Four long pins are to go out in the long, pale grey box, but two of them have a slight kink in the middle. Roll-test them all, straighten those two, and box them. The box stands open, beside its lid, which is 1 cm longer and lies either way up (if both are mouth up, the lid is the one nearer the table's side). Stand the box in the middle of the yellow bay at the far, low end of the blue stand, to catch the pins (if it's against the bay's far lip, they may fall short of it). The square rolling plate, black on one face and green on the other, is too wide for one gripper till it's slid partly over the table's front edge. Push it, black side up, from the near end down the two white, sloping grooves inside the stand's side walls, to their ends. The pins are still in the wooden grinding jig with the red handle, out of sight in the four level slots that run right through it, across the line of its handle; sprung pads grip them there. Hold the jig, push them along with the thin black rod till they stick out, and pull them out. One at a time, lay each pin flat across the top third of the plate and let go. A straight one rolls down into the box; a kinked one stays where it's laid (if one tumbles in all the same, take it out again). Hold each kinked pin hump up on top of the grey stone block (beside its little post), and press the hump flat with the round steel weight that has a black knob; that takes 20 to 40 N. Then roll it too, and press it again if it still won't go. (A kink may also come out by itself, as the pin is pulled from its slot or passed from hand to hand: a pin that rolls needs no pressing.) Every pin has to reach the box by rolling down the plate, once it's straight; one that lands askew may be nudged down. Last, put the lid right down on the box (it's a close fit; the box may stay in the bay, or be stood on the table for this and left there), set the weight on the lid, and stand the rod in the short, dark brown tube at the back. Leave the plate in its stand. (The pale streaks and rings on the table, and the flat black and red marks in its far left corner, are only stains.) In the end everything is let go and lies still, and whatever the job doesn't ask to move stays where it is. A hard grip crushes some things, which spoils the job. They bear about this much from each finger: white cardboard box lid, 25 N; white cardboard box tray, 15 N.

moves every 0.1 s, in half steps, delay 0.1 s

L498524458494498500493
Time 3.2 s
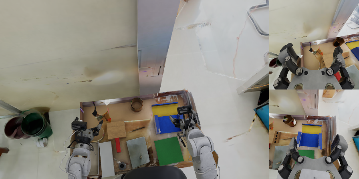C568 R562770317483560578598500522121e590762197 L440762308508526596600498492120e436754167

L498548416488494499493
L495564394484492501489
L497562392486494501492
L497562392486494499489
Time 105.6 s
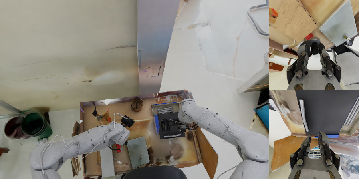C568 R565794300500599486489514598023e614695260 L479797282500600499584499446025e414705251

R480488491508422504500
R471486487506412506500
R473488485506410506500
R485484487508398502500e453400522
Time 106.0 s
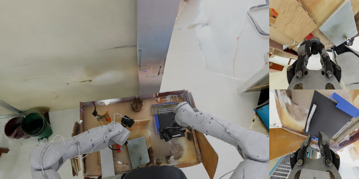C568 R560793299501600492444507583023e613691261 L479797282500600499584499446025e414705251

R487482483506390502500e463422510
R483488477504386502500e462432508
R481492475502382504500e454434510
R481494475498382504500e452440508
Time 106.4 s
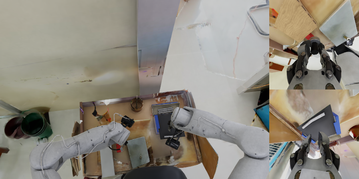C568 R556791297500600499406500533023e606678263 L479797282500600499584499446025e414705251

R487496477498388502500e454452508
R487502485500404504500
R483504485498410504500
R483508485496410504500
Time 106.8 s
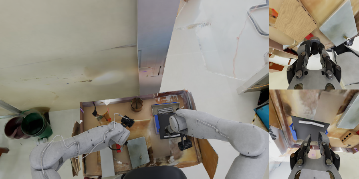C568 R551791294496600497410495456023e597669265 L479797282500600499584499446025e414705251

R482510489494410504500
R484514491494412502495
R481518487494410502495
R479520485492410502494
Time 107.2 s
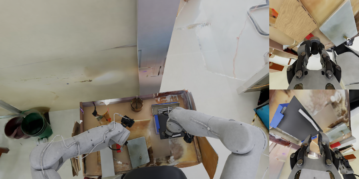C568 R547792291497600490459490410021e589668267 L479797282500600499584499446025e414705251

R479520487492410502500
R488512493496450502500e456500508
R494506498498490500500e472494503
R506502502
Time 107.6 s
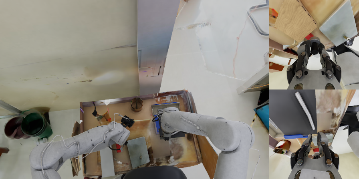C568 R543795289501599486505486401016e581669269 L479797282500600499584499446025e414705251

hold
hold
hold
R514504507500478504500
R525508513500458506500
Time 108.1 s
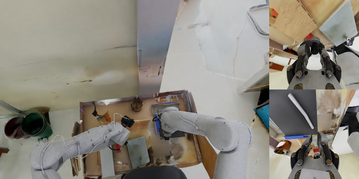C568 R543796289500599485507485401016e576669269 L479797282500600499584499446025e414705251

R539512520502466498500e262488451
R543516522504476494500e318524456
R531518519504486494500e411532478
R516524503502494496500
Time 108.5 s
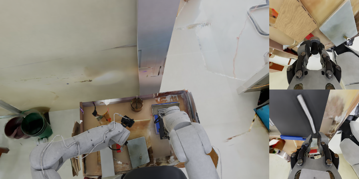C568 R547799291500599485525486404016e544667263 L479797282500600499584499446025e414705251

R504516496
R500506496
hold
hold
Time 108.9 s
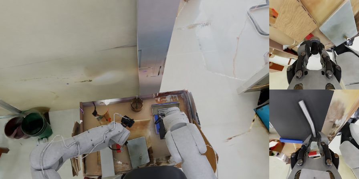C568 R548802291501599486526486405016e542669263 L479797282500600499584499446025e414705251

R500500498498500500495
R500500498498500500495
R500502500500500500494
R500502500500500500495
R500500500500500500495
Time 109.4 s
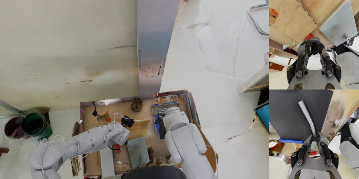C568 R548802291501599486526486405011e542669263 L479797282500600499584499446025e414705251

R500500500500500500495
R500500500500500500495
R500500500500500500507
hold
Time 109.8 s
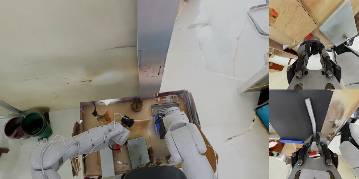C568 R548802291501599486526486405009e542669263 L479797282500600499584499446025e414705251

hold
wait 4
R498468490502518500500
R499434480502534500500
R501448488502534498500e533442487
